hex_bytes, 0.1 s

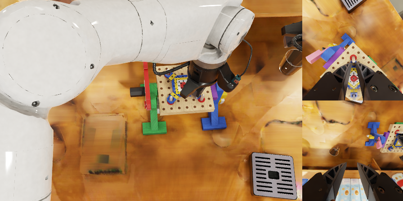R 326 507 382, -4 96 29, -100 -2 -8, 30. L 118 630 310, 2 100 -5, -65 -2 -76, 19. Camera 784, 0 91 42, 100 0 0

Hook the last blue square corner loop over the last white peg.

800800800800800800A687F18007C77FC8DB7F3FFF
